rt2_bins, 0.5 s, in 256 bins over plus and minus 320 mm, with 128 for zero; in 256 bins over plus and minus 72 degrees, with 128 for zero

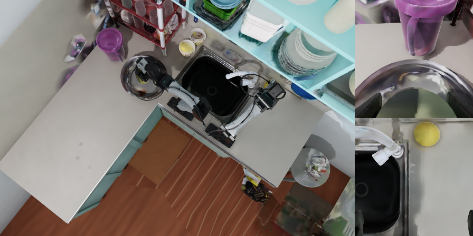R 266 -200 313, 47 0 -88, -1 -100 -1, 98. L 15 478 233, 4 86 -50, 100 -4 0, 61. Camera -307 -30 1656, 14 10 -98, 58 -81 0

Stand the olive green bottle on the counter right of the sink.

0 133 105 125 128 127 106 0 129 124 151 128 128 127 110
